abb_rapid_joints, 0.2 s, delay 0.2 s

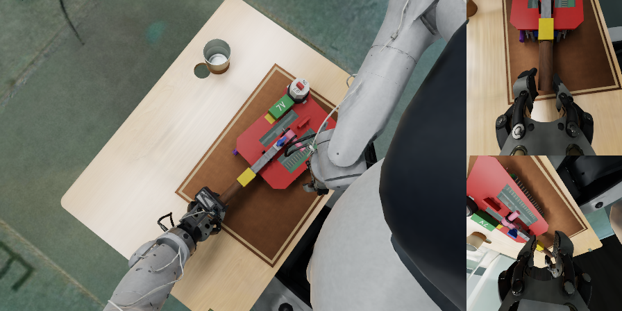R joints -27 -51 -20 -128 143 -54 -73, 142 -100 183, 0 -1 -100, -73 69 -1, 33. L joints 16 -69 60 -65 38 -8 40, 286 83 85, -6 -79 -61, -99 11 -4, 28. Camera 224 105 1109, 10 -14 -98, -80 -60 0
T_ROB_R: MoveAbsJ [-27.0,-51.2,-20.2,-128.1,143.4,-53.8,-72.9], vmax, fine, tool0;
T_ROB_R: g_MoveTo 33.4;
T_ROB_L: MoveAbsJ [16.0,-68.7,60.2,-65.4,38.0,-7.9,39.8], vmax, fine, tool0;
T_ROB_L: g_MoveTo 28.0;

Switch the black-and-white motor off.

T_ROB_R: MoveAbsJ [-27.0,-51.1,-20.2,-128.1,143.3,-53.8,-72.9], vmax, fine, tool0;
T_ROB_R: g_MoveTo 34.2;
T_ROB_L: MoveAbsJ [16.2,-68.7,60.2,-65.1,38.1,-8.0,39.8], vmax, fine, tool0;
T_ROB_L: g_MoveTo 42.2;
